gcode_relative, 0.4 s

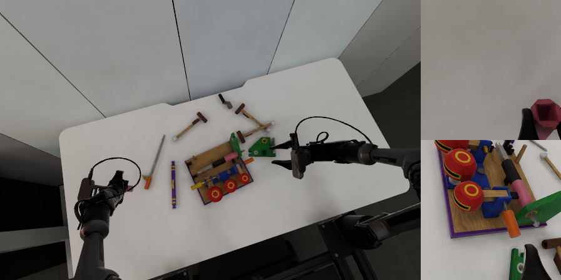R 304 -158 147, 39 72 -57, 90 -16 41, 44. L 377 391 106, 32 4 -95, 81 -53 25, 21. Camera 197 119 916, 29 -10 -95, -33 -94 0

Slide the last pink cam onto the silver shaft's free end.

T1 G91 G1 X0.0 Y0.0 Z0.0 A0.0 B0.0 C0.0 S43.5
T2 G91 G1 X-7.4 Y-42.8 Z-1.2 A-8.1 B4.4 C5.0 S0.0
